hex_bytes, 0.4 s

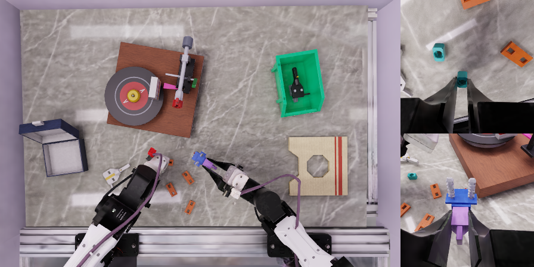R 18 758 -90, -86 12 50, 51 2 86, 20. L -176 818 -169, 10 98 18, 89 -1 -46, 13. Camera 856, -1 100 0, 100 1 0

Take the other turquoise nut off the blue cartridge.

800800800800800800FFF7F37FC83D800800800FFF
